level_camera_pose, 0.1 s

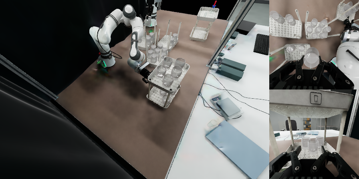R 133 758 609, 68 12 -72, -73 0 -69, 81. L 107 492 1243, -13 97 -21, -48 -24 -84, 60. Camera 861, -6 82 57, 100 7 0
R533690402568512428427500431081 L527623561487597479452476416060

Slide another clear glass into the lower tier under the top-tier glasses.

R529685411569512429428504431081 L541621553478590463455457422019
